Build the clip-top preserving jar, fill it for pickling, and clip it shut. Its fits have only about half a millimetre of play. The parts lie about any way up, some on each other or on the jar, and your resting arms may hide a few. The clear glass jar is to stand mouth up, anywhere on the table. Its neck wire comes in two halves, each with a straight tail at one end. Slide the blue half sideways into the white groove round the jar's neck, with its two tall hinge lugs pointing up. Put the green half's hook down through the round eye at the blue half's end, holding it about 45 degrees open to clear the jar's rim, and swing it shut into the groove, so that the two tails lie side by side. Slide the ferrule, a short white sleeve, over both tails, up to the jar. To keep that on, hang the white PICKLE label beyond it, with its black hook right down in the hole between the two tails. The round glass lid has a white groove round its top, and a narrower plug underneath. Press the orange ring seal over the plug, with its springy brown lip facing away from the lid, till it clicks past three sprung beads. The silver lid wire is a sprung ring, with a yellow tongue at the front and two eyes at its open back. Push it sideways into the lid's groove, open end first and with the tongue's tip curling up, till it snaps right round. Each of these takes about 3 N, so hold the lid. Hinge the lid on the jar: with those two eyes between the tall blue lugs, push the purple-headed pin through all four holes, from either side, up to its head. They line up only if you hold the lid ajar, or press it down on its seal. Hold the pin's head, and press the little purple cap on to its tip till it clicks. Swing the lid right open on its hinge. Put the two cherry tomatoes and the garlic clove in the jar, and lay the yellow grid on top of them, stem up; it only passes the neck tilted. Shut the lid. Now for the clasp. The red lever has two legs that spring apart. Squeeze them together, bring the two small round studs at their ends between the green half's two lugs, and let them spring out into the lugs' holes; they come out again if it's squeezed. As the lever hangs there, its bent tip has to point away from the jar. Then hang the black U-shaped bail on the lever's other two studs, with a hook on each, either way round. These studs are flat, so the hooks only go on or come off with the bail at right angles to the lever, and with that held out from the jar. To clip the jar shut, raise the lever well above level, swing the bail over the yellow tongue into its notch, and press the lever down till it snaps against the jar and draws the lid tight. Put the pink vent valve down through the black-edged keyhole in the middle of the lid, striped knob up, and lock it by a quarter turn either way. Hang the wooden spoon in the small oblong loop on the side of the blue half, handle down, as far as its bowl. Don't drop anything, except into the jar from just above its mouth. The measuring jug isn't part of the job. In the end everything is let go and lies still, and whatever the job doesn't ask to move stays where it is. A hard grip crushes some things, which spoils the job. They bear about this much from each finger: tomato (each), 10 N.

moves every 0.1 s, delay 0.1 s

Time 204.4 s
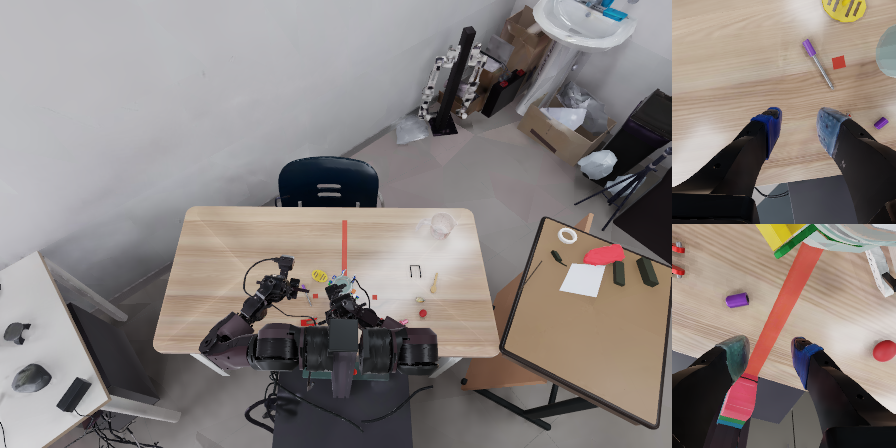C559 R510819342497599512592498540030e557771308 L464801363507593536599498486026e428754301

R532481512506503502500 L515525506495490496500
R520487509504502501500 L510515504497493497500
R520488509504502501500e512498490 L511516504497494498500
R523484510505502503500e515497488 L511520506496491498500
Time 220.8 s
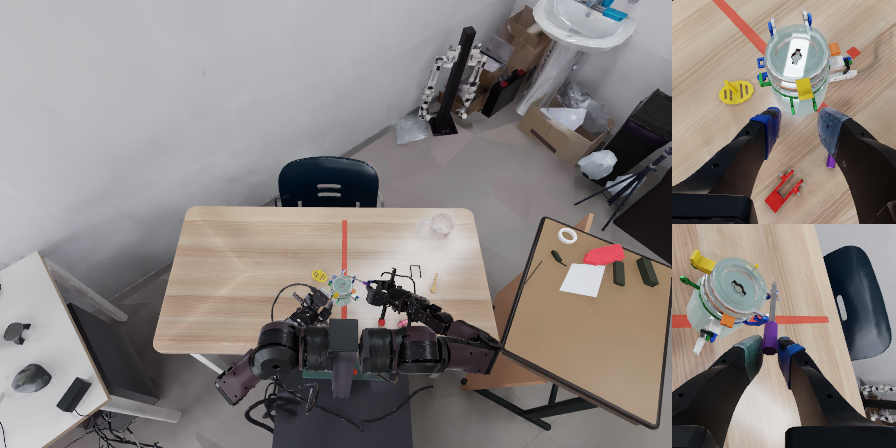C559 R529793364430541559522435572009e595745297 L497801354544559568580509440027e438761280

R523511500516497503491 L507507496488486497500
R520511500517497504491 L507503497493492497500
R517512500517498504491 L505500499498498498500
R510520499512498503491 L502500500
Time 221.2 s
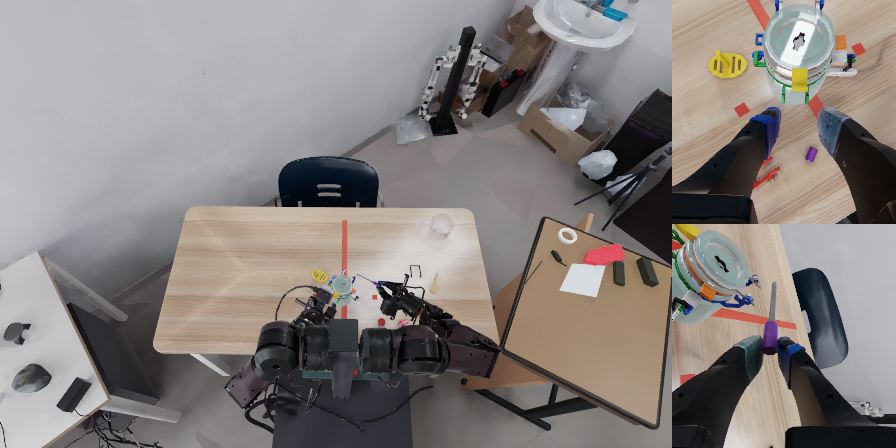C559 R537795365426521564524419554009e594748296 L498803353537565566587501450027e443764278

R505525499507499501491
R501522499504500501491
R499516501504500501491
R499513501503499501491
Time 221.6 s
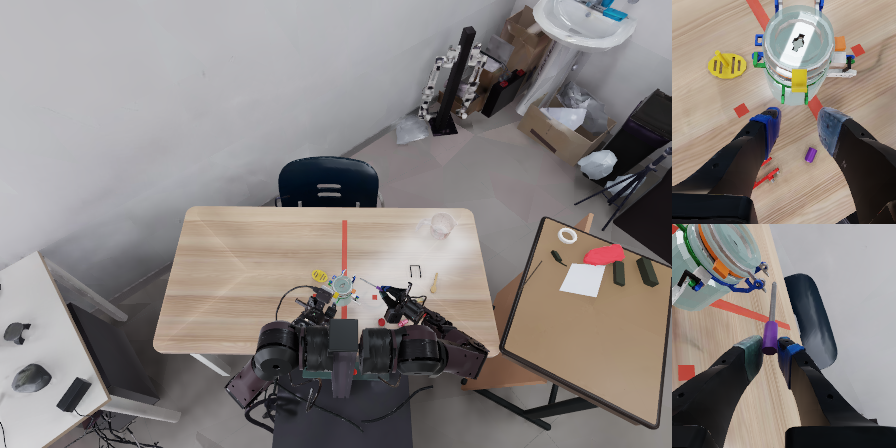C559 R539804364425515564524416548009e589754296 L498803353537565566587501450027e443764278

R498511501503499501491
R499509501
R498508500502500501491
R498507500
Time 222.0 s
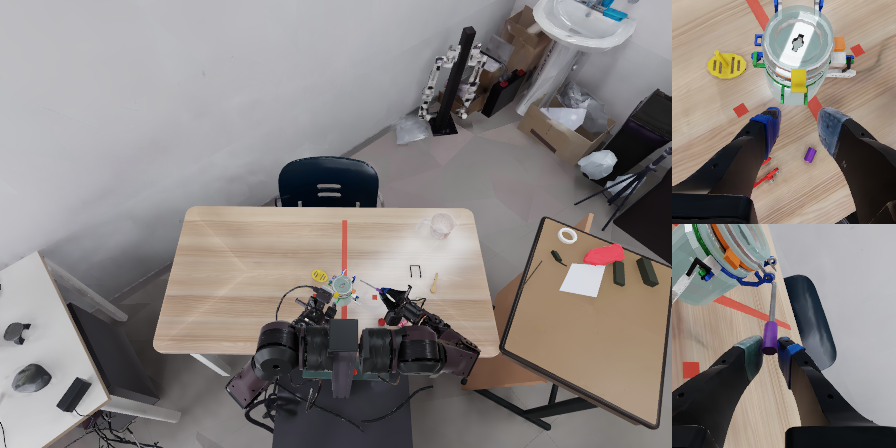C559 R539807364424512564525414545009e586758298 L498803353537565566587501450027e443764278

R498508501502500500491
R498506502
R498503501e493507499
R498500500e495505498
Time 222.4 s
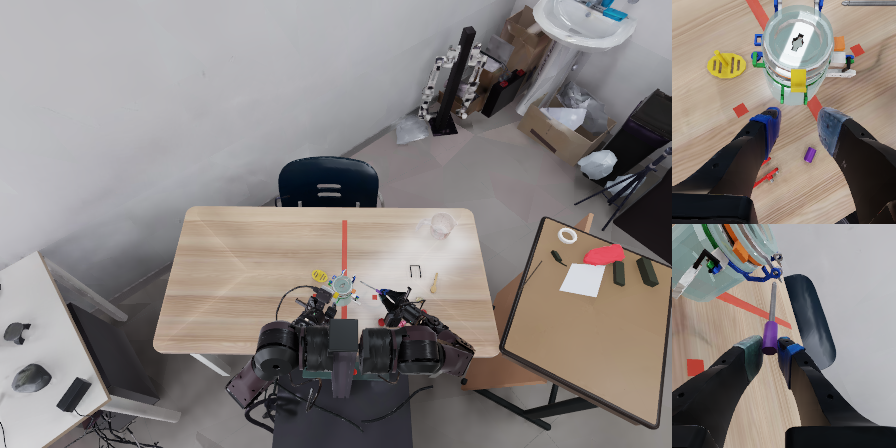C559 R538810364424511564524413544009e583760298 L498803353537565566587501450027e443764278

hold
R498502498
R498501498
hold
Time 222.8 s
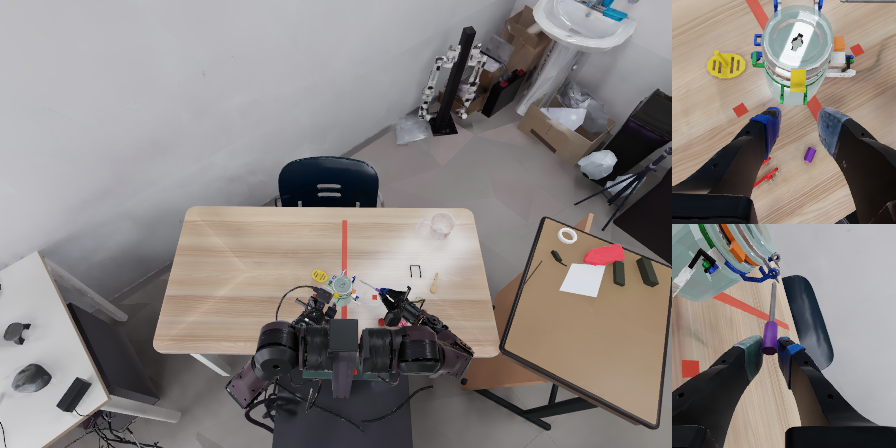C559 R539809365425510565525413543009e583761298 L498803353537565566587501450027e443764278

hold
hold
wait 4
L503505505
L506510510
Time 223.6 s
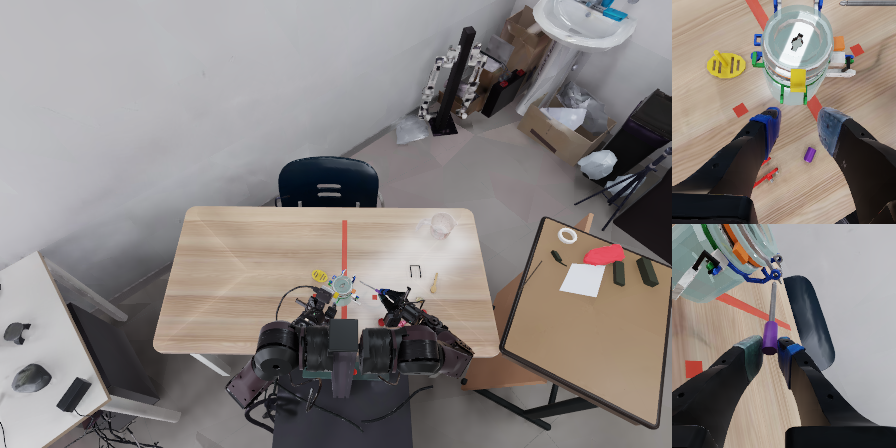C559 R539810364424511565525413543009e583761298 L499804353538565566587500450027e444765279

L505508510
L504506510
L504506510
L504506509500499500500
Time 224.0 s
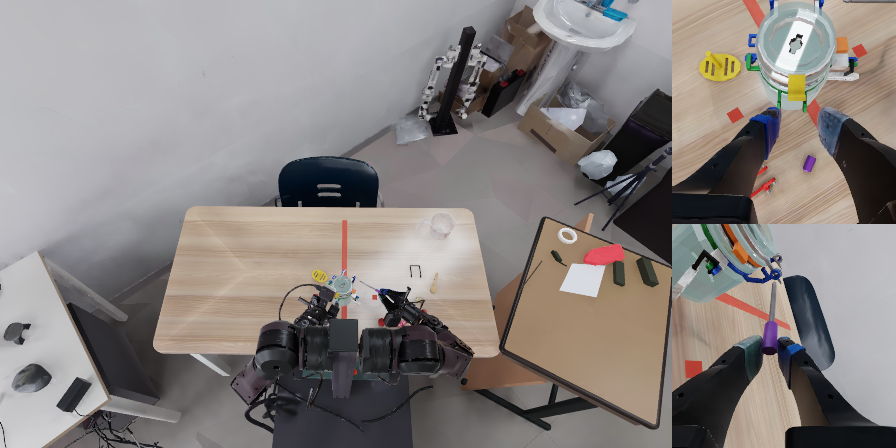C559 R539810364424511565525413543009e583761298 L500808356537566565587500450027e446767281

L504504508
L503504508
L502504507
L502502505
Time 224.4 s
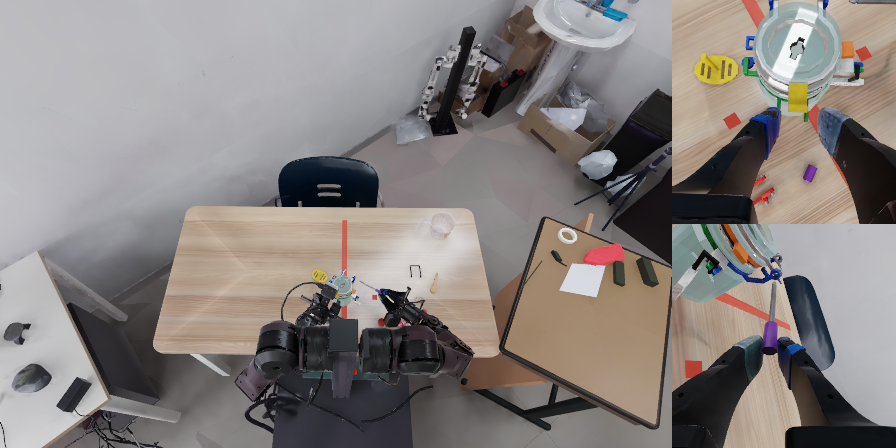C559 R539810364424511565525413543010e583761298 L502810358537567565587500451027e448768283

L502502505
L502503506
L501502505
L501500504
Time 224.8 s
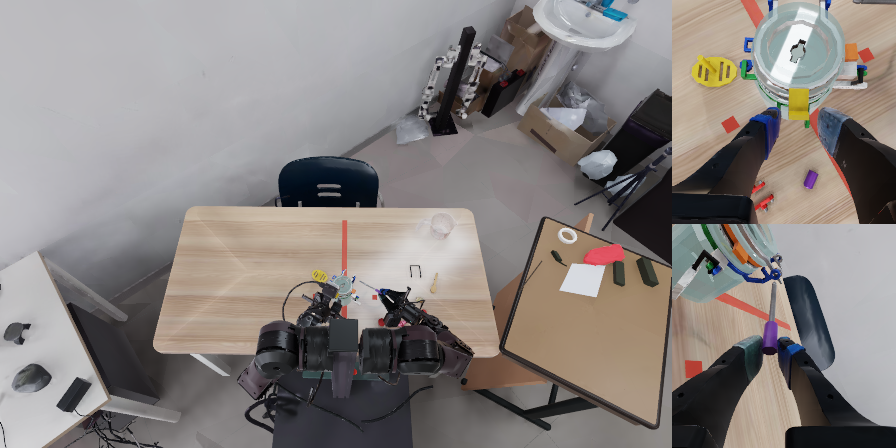C559 R539810364424511565525413543010e583761298 L502811359537567565587500451027e449769284

L500499502
L500499502501500501473
L500499502501500501473
L500499502501500500486
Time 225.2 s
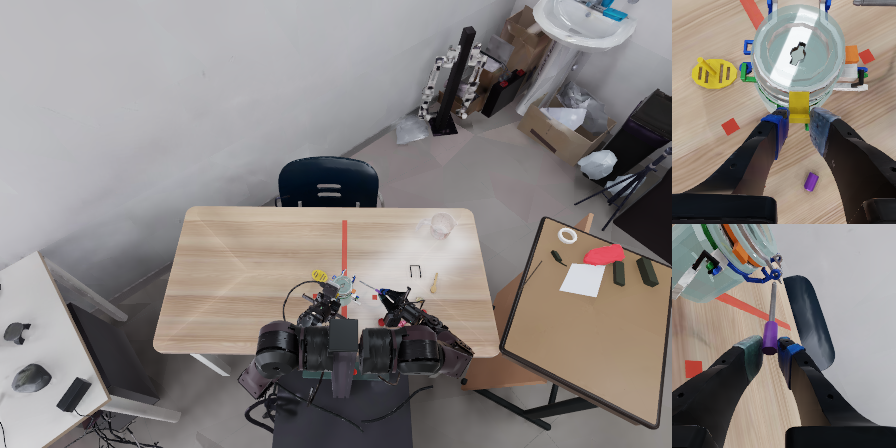C559 R539810364424511565525413543010e583761298 L503811359537566565587500451014e449769285

L500499501501500500488
L499499501501499500488
L500500501501500500488
hold
hold
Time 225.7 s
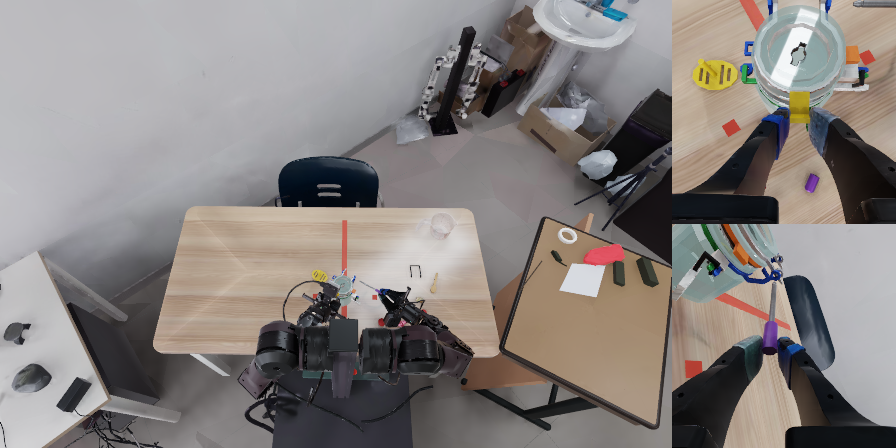C559 R539810364424511565525413543010e583761298 L503811360537566566587501451014e449769285

hold
hold
L499496500495501502490
L499492501491501505490
L499490501489501507490
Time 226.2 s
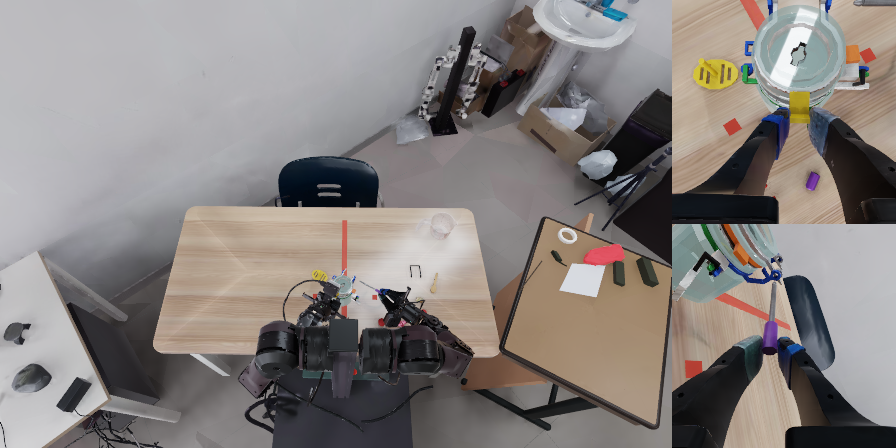C559 R539810364424511565525413543010e583761298 L502810360535571561586501450014e450770287

L499489501489502506490
L500490502490501505490
L501490502491500505490
L502491502491500505490
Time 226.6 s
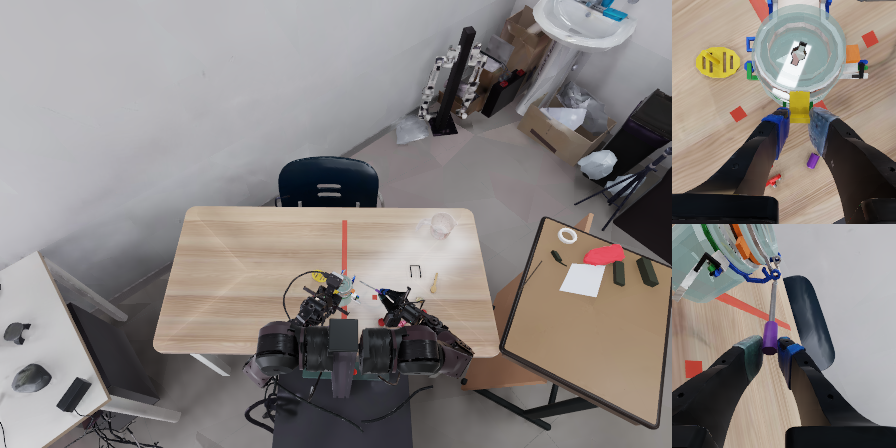C559 R539810364424511565525413543010e583761298 L502807360529582550586502449014e452771294

L502491502492500504490
L501493501495500502490
L501496501
hold
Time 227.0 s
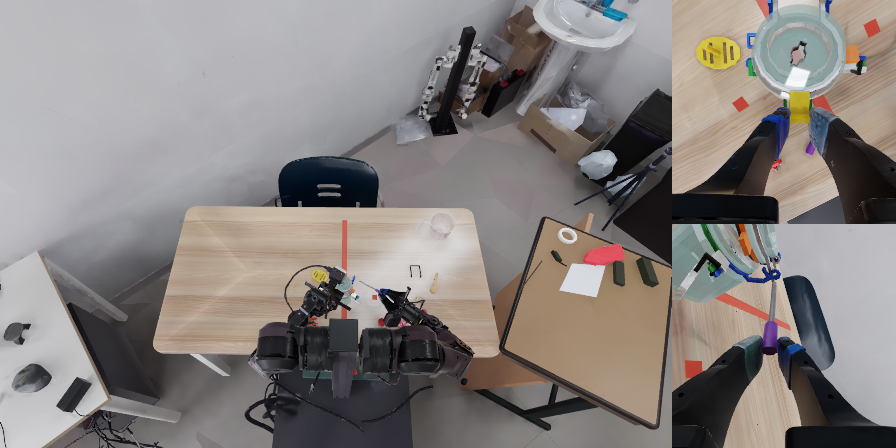C559 R539810364424511565525413543010e583761298 L502805360525587543586501448014e454772298

hold
hold
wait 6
L501498500499499501490
L502496500498499501490
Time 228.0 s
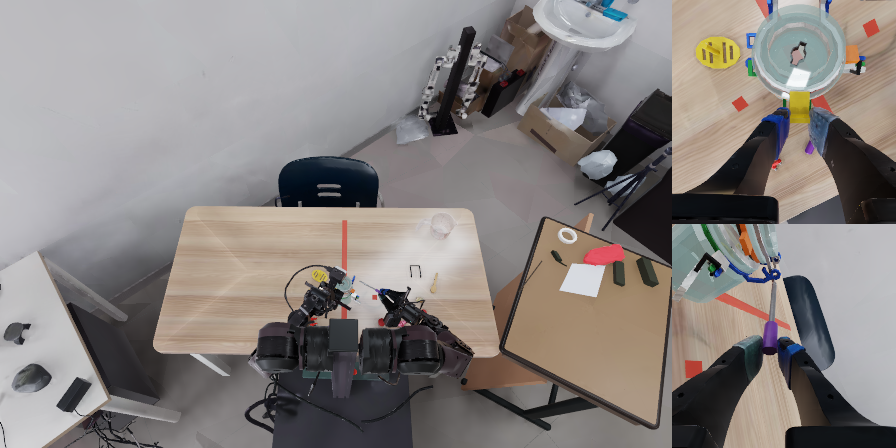C559 R539810364424511565525413543010e583761298 L502805360524587542586501449014e454772299

L503495500497499501490
L502494501498498502490
L502496501
L501498502
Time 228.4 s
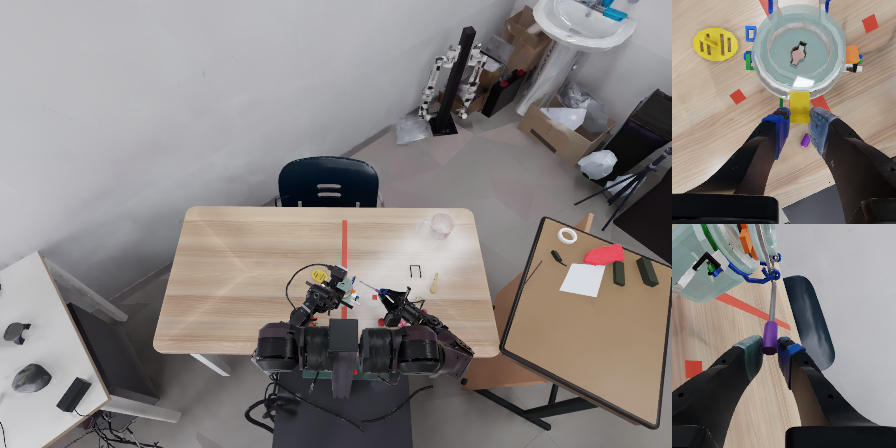C559 R539810364424511565525413543010e583761298 L503803359522589540587500451014e456772301

Le497499503
hold
hold
hold
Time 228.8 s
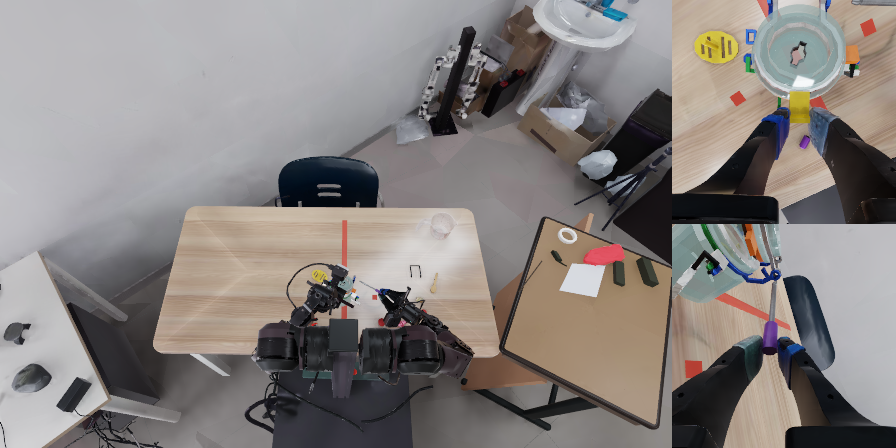C559 R539810364424511565525413543010e583761298 L503803360522589540587501451014e456772302

hold
hold
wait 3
L499499501498502502490
L498498501497505503490
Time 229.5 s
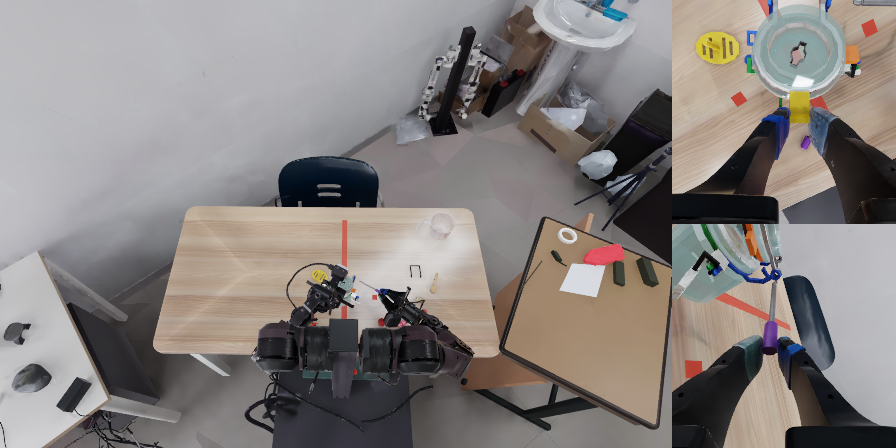C559 R539810364424511565525413543010e583761298 L503802360522589540587501450014e456772303

L499498502498504502490
hold
hold
hold
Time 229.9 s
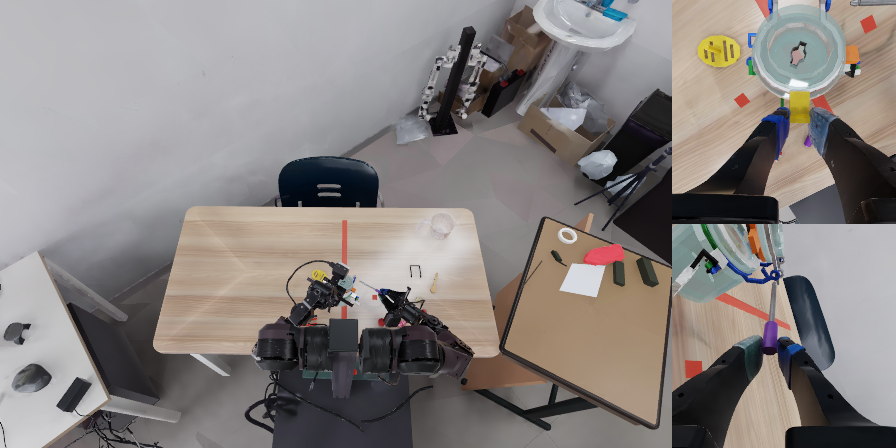C559 R539810364424511565525413543010e583761298 L503802361522590538585502447014e456772304

hold
hold
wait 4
R497501501501501501491
R494501502501503501491
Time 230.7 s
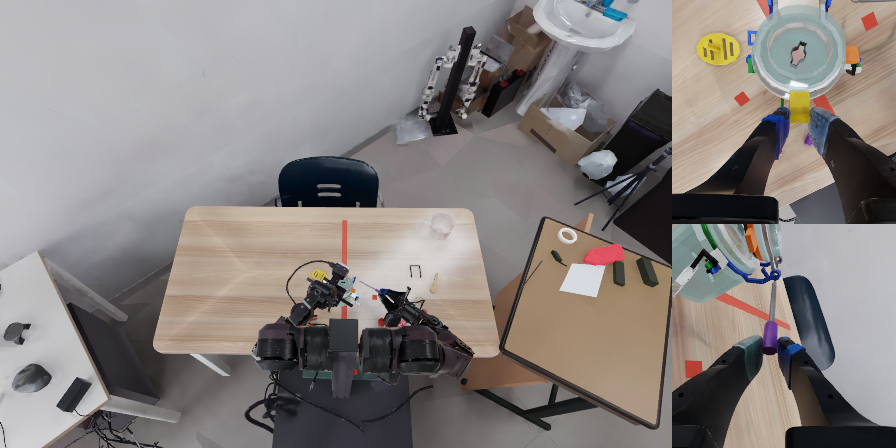C559 R538810364424511565525413543010e582761298 L503802360521590537585502447014e456772304

R494501502501503501491
R494500502
R493500503
R493499504
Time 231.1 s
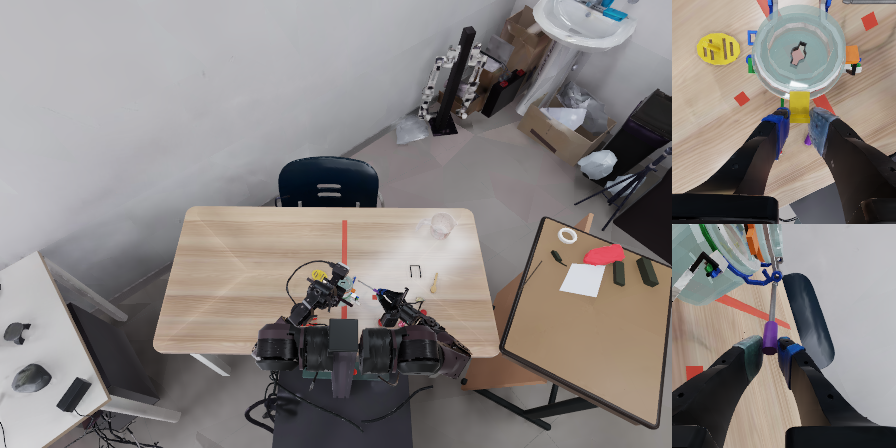C559 R537811365426510567527414543010e581762297 L503802360521590537585502447014e456772304

R495499503
R498498502
R499498502
R499499501
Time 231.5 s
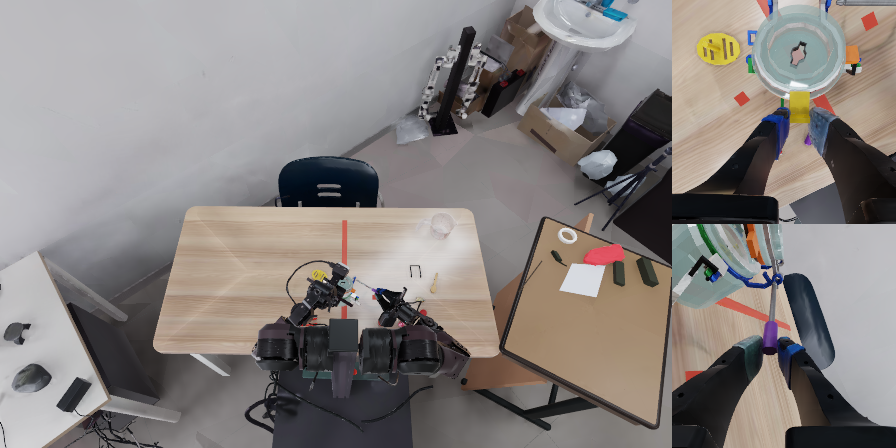C559 R535810365426509567527413542010e581762298 L503802360521590537585502447014e456772304

R499499501
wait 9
R501499500
R502498500501501500491
R502499501
R500500501
hold
hold
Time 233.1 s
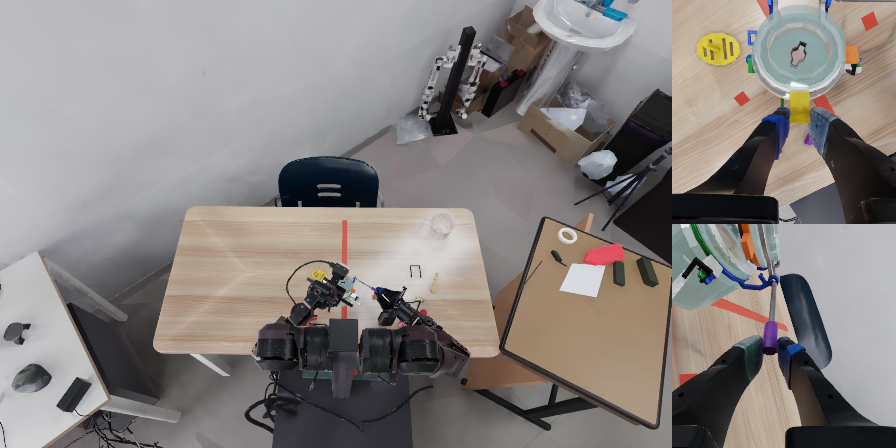C559 R535810366427509567527413541010e581762298 L503802360521590537585502447014e456772304

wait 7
R502501499
R503501498500500499491
R502501499
R500501500
hold
hold
hold
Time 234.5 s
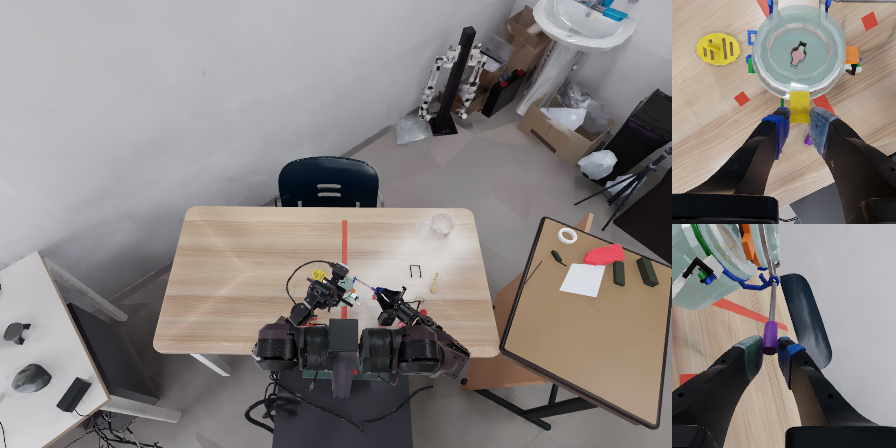C559 R535810366427509567527413541010e581762298 L503802360521590537585502447014e456772304

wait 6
R499500501
R498500502
R497500503
R495500503
R493499504
R493500503
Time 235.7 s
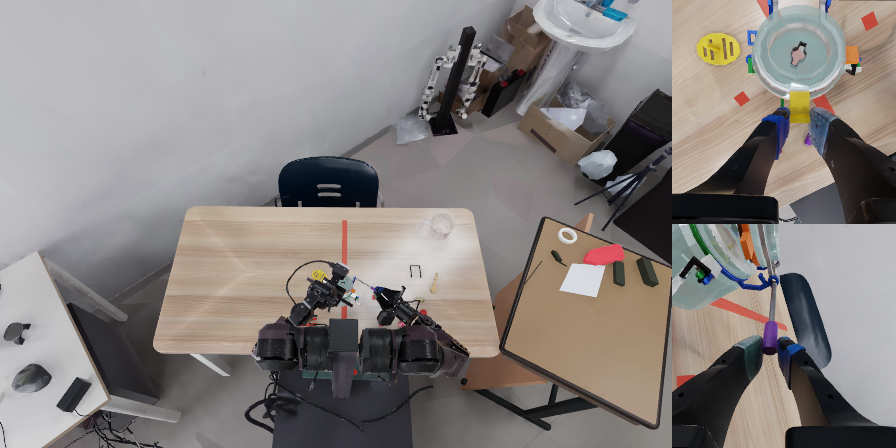C559 R534810366427509568526413541010e580763298 L503802360521590537585502447014e456772304

R493499504
R492499505
R494499504e494504498
R494499504e494505497
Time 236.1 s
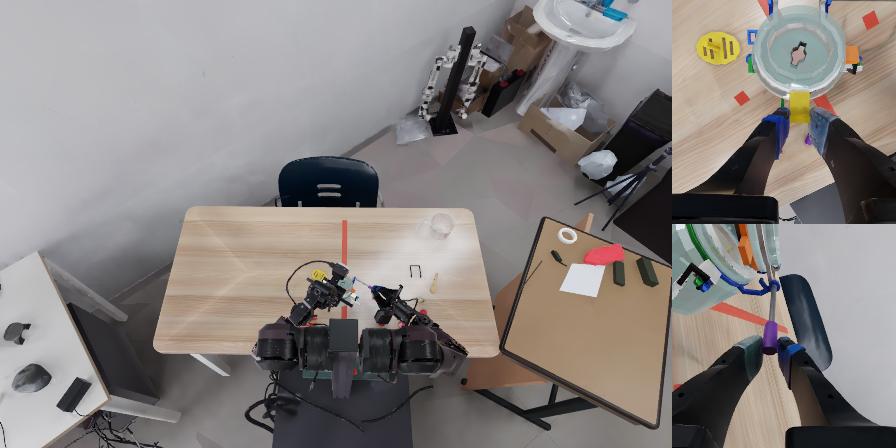C559 R532810368426510567525412541010e579763299 L503802360521590537585502447014e456772305

R495500504
R495500503
R494499503
R493499504
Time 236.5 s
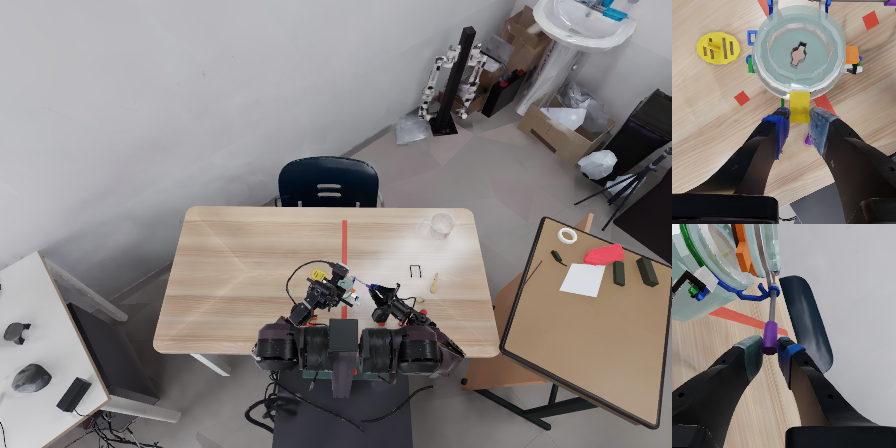C559 R531810369427509568527413541010e578764298 L503802360521590537585502447014e456772305

R494499503
R494499504
R493500504
R494499504
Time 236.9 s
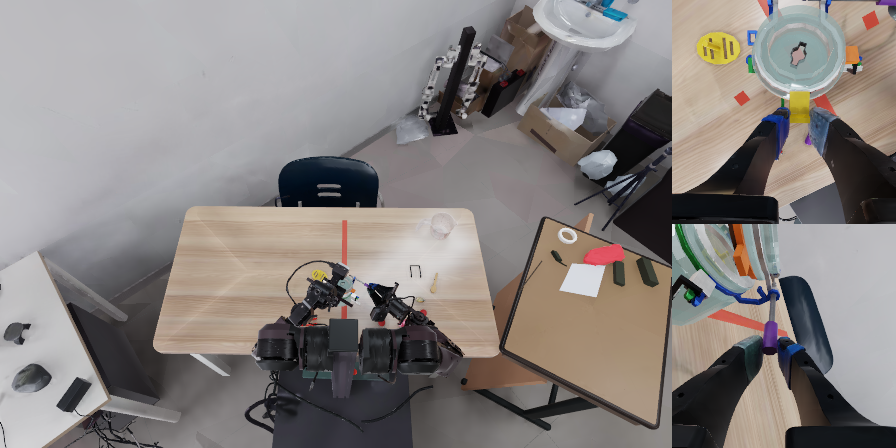C559 R529810370427509568526413541010e577765299 L503802360521590537585502447014e456772305

R497499502
hold
hold
R498499501
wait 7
R499500501
R497500502
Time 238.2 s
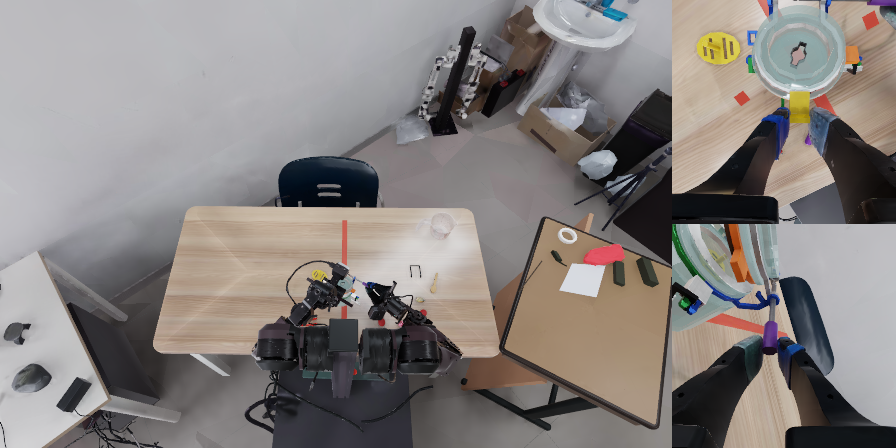C559 R528810370427509568527413541010e576765300 L503802360521590537585502447014e456772305

R496500503
R496499503500499500491
R496499503
R496500503
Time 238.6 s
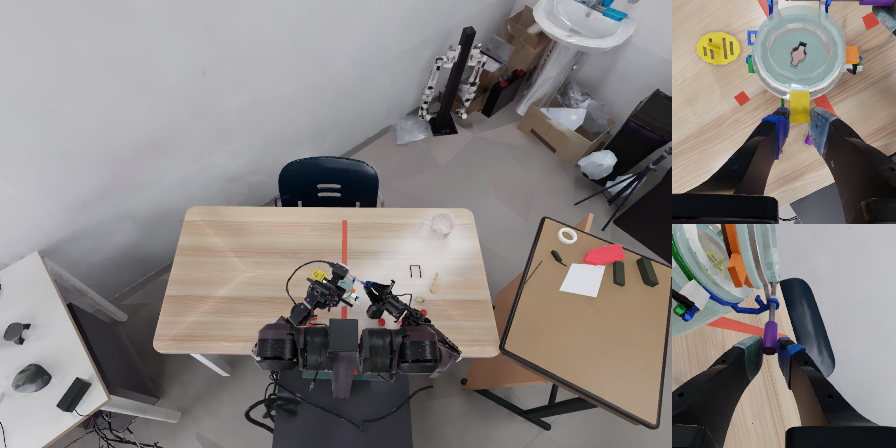C559 R526810372426510567526413542010e575766300 L503802360521590537585502447014e456772305

R496500503
R496500503
R496500502
R496500502
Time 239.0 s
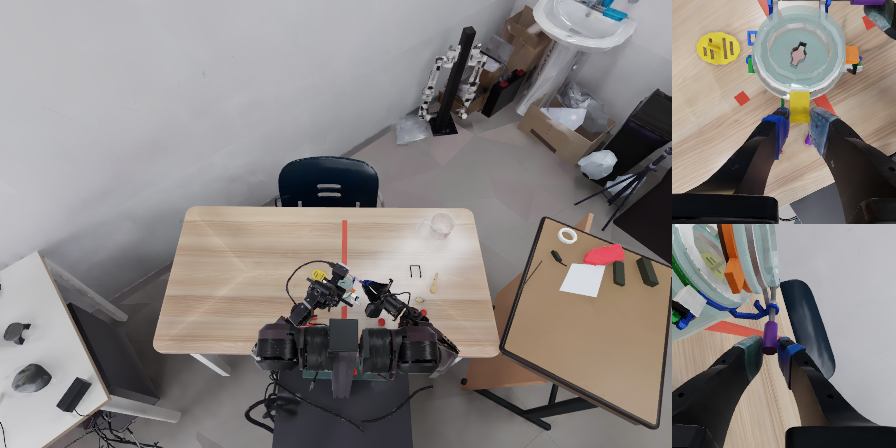C559 R525810373426509567526413541010e574766301 L503802360521590537585502447014e456772305

R495500503
R494500504
R495499503
R495499503
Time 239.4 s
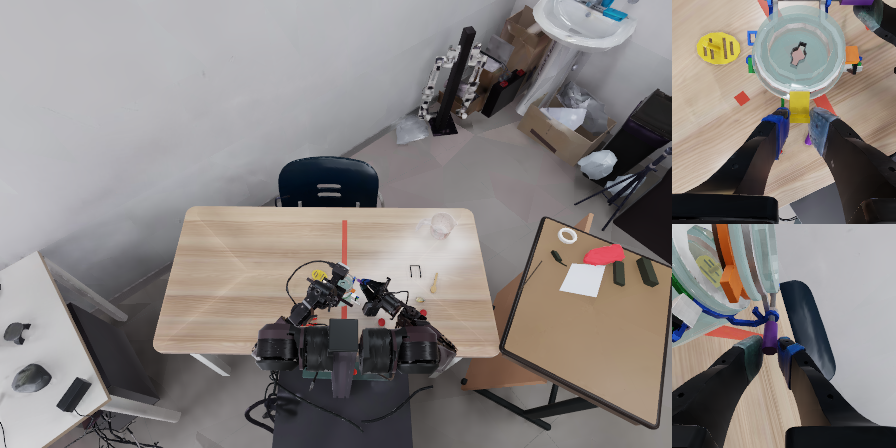C559 R523810374426510567526413541010e573767302 L503802360521590537585502447014e456772305

R494500504
R494500503
R496499502
R498499501
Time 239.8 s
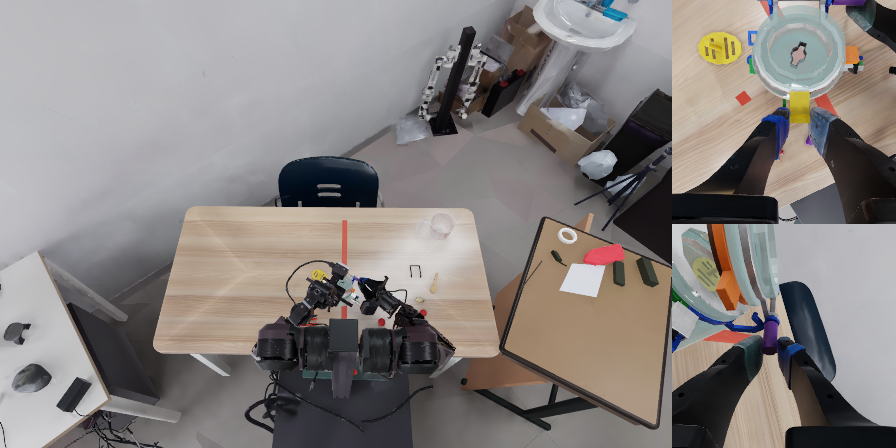C559 R521810375426510567526413541010e573767303 L502802360521590537585502447014e455772304

hold
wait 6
L499503498506500499509
L498505496511501498500
L498507495512502496500
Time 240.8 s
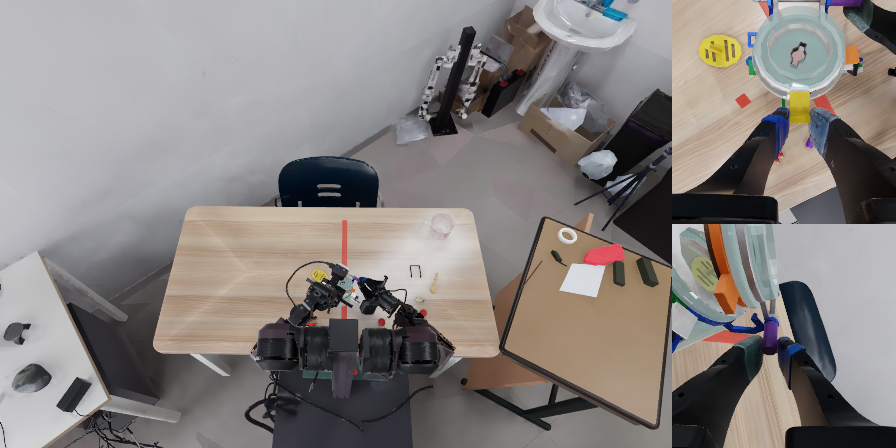C559 R521810375427510567526413541010e572767303 L502803361523587544585504447014e454772301

L498509494509501496500
L498509495507500497500
L498509495507500496500
L498509496507500496500
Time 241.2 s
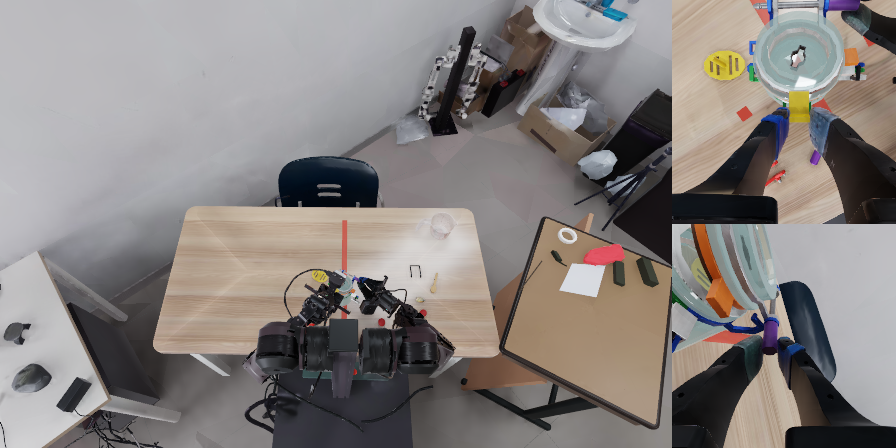C559 R521810375426510567526413541010e572767303 L502805360529578555585506447014e450771294

L498510496506500496500
L497508497504500498500
L498505497
L499503497
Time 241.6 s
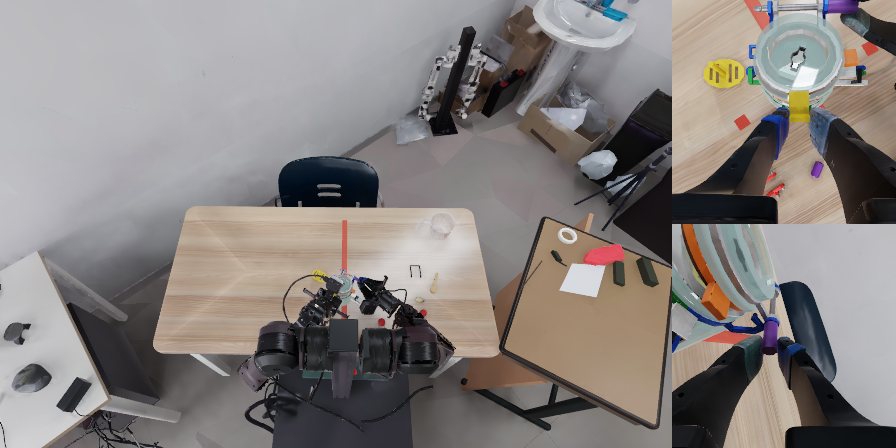C559 R521810375426510567526413541010e572767303 L502807360532573561585506448014e448769290

L499502498
L499502498
L499502499
hold
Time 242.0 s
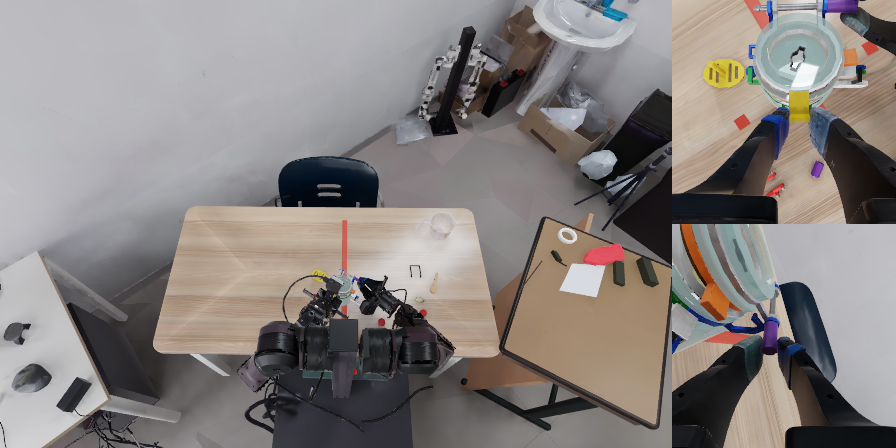C559 R521810375426510567526413541010e572767303 L502807360532573561585506448014e448769289

hold
L500501499500500500514
L500501499500500500507
hold
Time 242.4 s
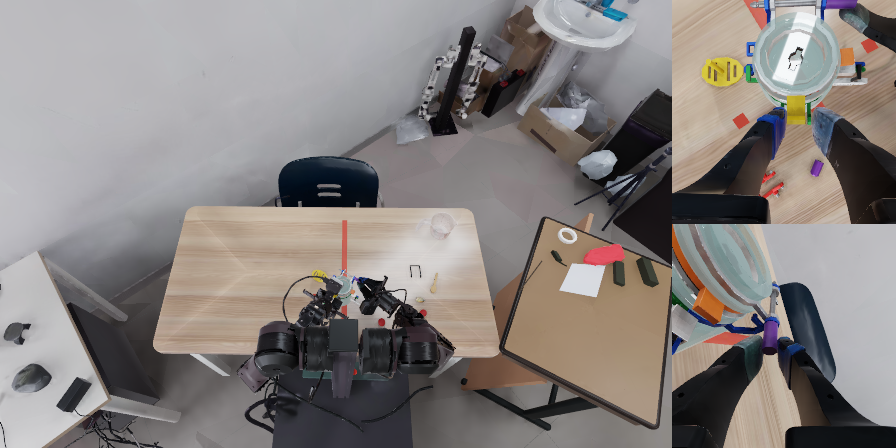C559 R521810375426509567526413541010e572767303 L502808359532573560585506447024e448769289

hold
hold
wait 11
L498495497
L496491493
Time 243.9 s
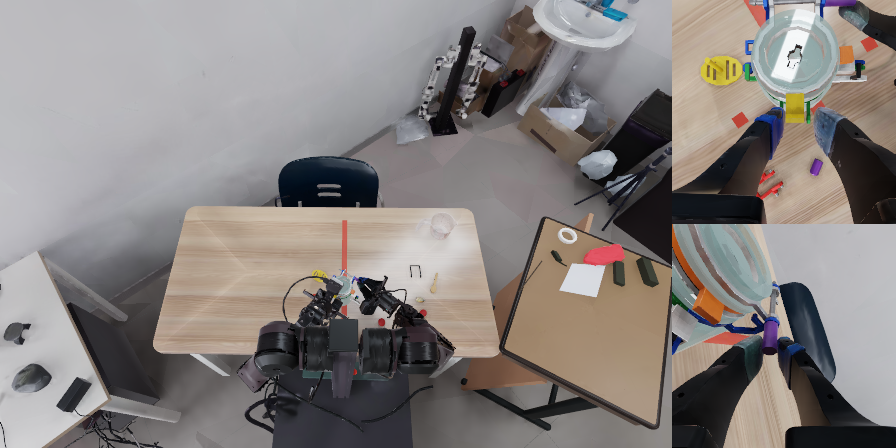C559 R521810375426509567526413541010e572767303 L502808359532573560585506447022e447769288

L493486486
L490486481
L489500478496505502500
L490515477493511504500
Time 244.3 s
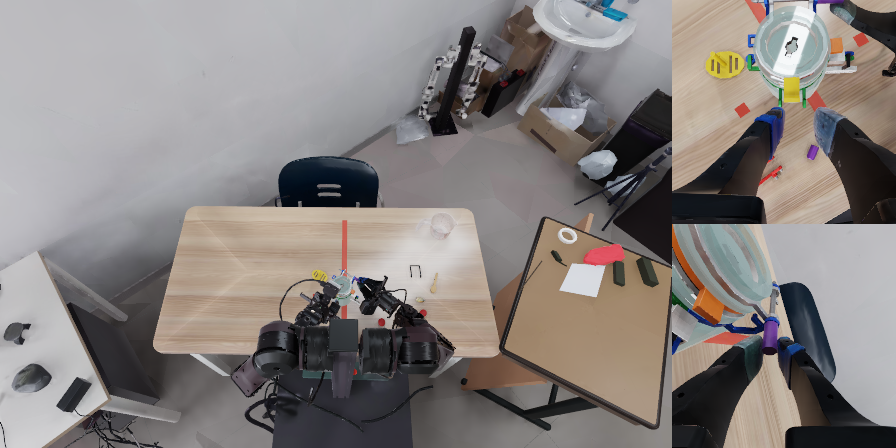C559 R521810375426509567526413541010e572767303 L499803353534574559583506445022e443766286

L490525478492514505500
L490529479492513505500
L490529480493512505500
L493525483494510503500
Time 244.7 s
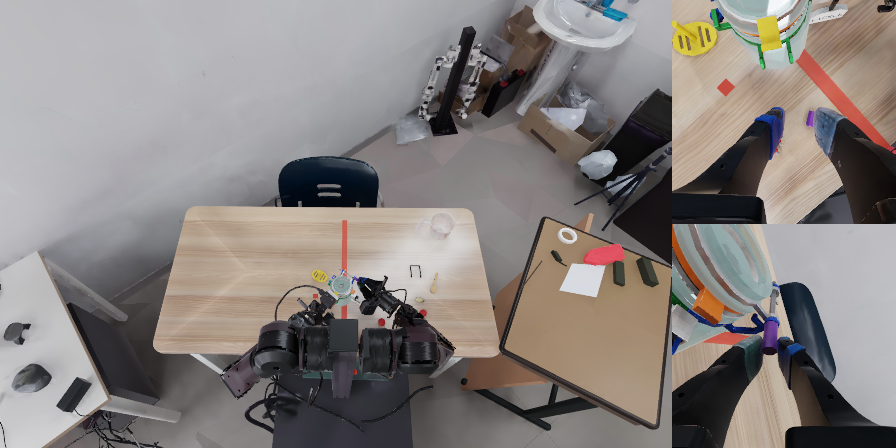C559 R521810375426509567526413541010e572767303 L496813344539581544571504429022e438763285

L494520486495508503500
L496512492497504502500
L498509494498504501500
L498509495498505501500
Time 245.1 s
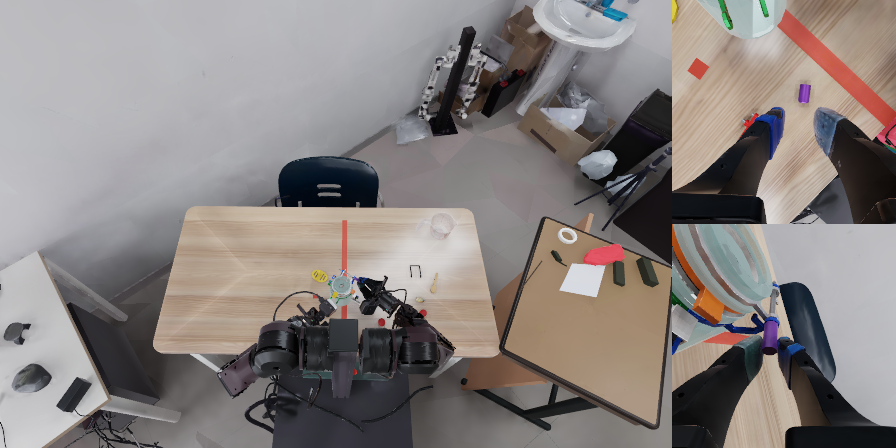C559 R521810375426509567526413541010e572767303 L495820340540584536564502424022e436761286

L497509495497504501500
L498507496498503501500
L499506497499503501500
L499506497499503501500
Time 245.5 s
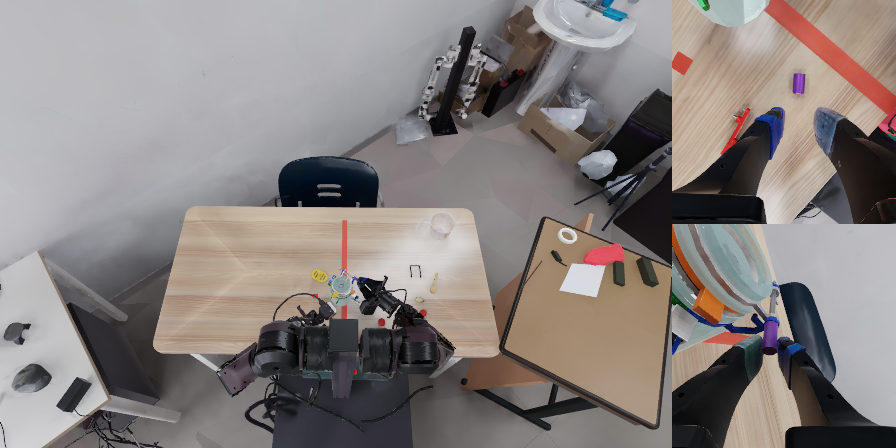C559 R521810375426509567526413541010e572767303 L494823337541586531560500420022e436761286

L498506497499503501500
L498506497499503501500
L499503499
hold
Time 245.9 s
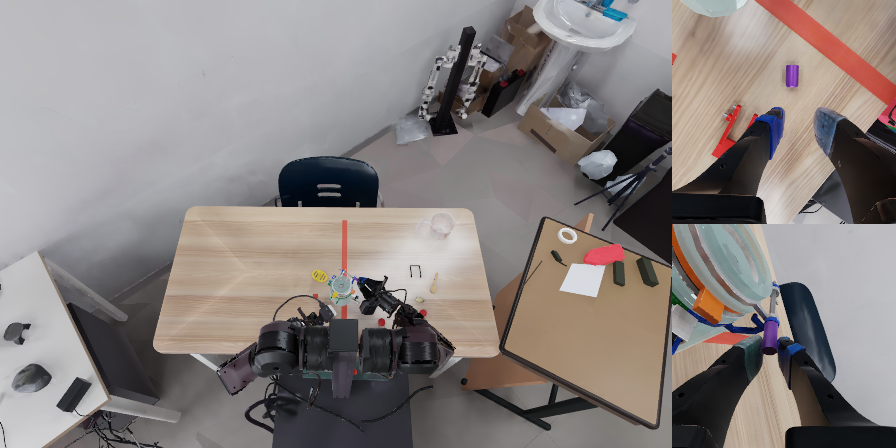C559 R521810375426509567526413541010e572767303 L494825336541587528558499418022e436761287

hold
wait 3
L503507503502500501500
L505513506503500502500
L506510504
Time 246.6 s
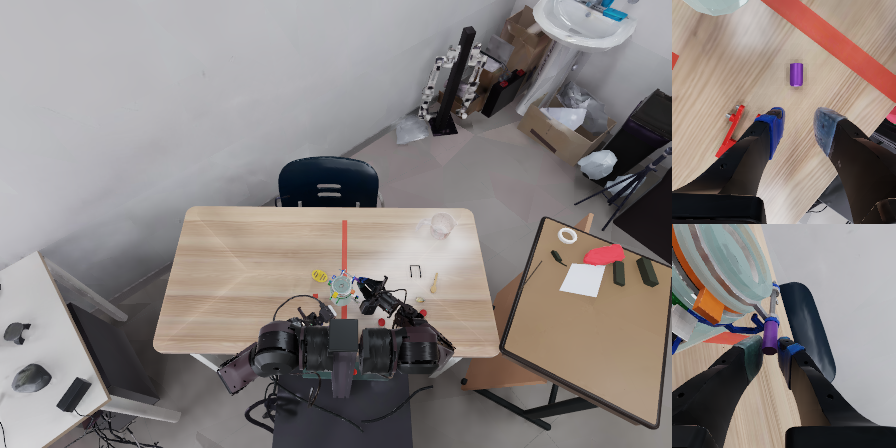C559 R521810375426509567526413541010e572767303 L493828337539587529557503418022e437762287

L507508506503499501500
L506508506503499501500
L506509504502499501500
L505506505
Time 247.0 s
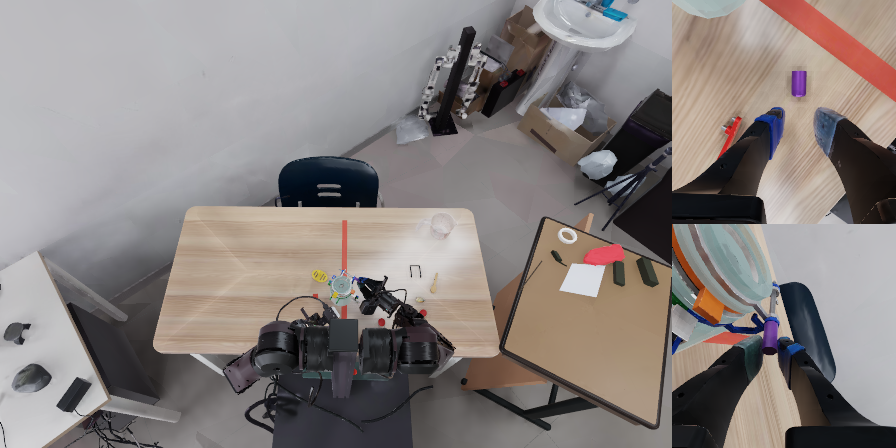C559 R521810375426509567526413541010e572767303 L495831338537587532557506418022e440765288

L505506504
L505506504
L505506503
L505506503
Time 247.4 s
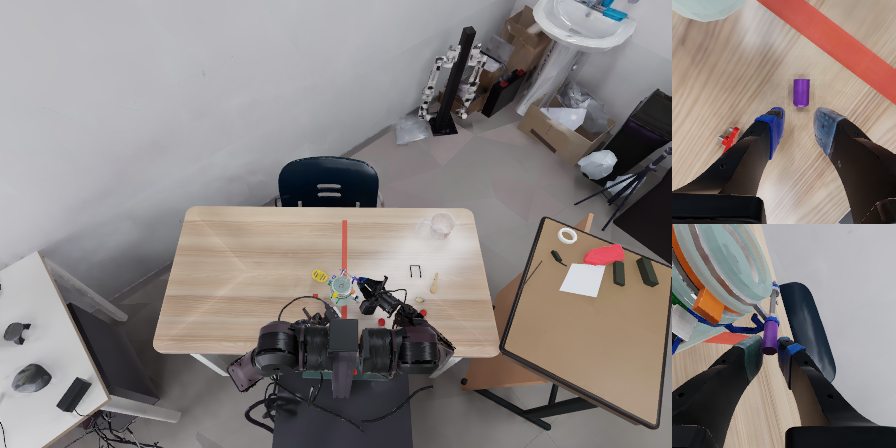C559 R521810375426509567526413541010e572767303 L496834340536587533557507418022e442766289

L504503502
L502501501
L502500501501500500479
L501500501501500500479
